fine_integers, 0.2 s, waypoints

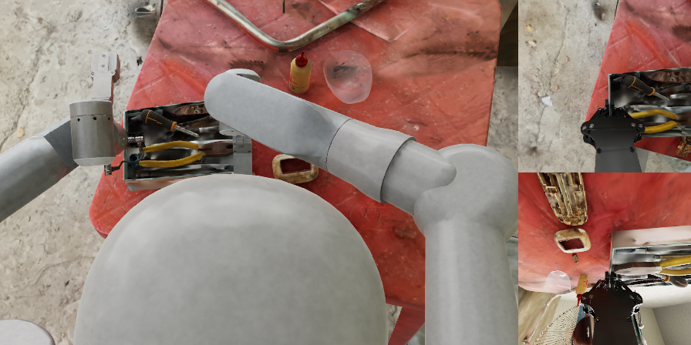R 518 69 83, 33 3 -94, -12 99 -1, 3. L 465 281 78, 39 9 -92, 21 -98 0, 3. Camera -18 -25 1108, 41 5 -91, 13 -99 0
51801,6852,8327,-1754,27971,162,285,46475,28108,7843,-30122,-3253,-6252,294

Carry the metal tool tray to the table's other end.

51400,4001,10196,-1345,27811,203,0,46588,25452,9903,-30142,-2988,-6556,0
